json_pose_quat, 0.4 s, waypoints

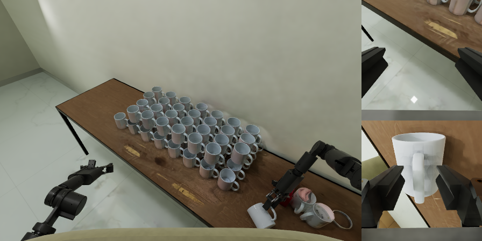R 430 -407 98, -37 43 -82, 25 -81 -53, 40. L 607 402 168, 75 0 -66, 1 -100 0, 77. Base. Camera 117 1 934, 73 0 -68, 0 -100 0
{"right": {"position": [0.430, -0.407, 0.098], "rotation": [0.258, -0.939, -0.173, 0.147], "gripper": 0.040}, "left": {"position": [0.607, 0.402, 0.168], "rotation": [0.000, -0.911, -0.003, -0.413], "gripper": 0.077}, "base": [0.000, 0.000, 0.000]}

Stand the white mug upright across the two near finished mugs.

{"right": {"position": [0.428, -0.405, 0.095], "rotation": [0.257, -0.940, -0.172, 0.146], "gripper": 0.042}, "left": {"position": [0.606, 0.403, 0.167], "rotation": [0.000, -0.911, -0.004, -0.413]}}
